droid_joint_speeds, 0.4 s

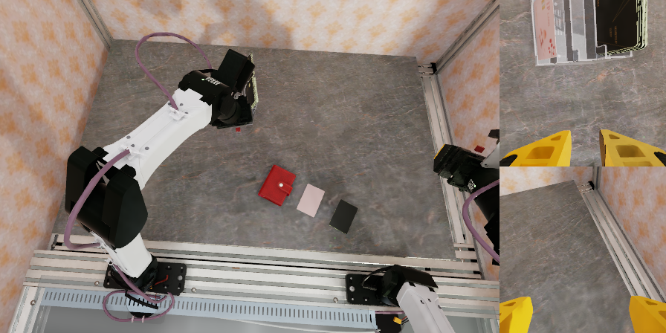R joints -12 47 58 -47 6 4, 252 -372 281, 77 -26 -58, -32 -95 0, 66. L joints -24 106 91 -50 -2 -37, 398 100 149, 39 -15 -91, 13 -97 21, 19. Camera 8 51 780, 37 1 -93, 6 -100 1

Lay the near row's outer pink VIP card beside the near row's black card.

[0.00, 0.00, 0.00, 0.00, 0.00, 0.00, 0.29, 0.19, 0.60, 0.53, 0.09, 0.06, 0.17, 0.78]
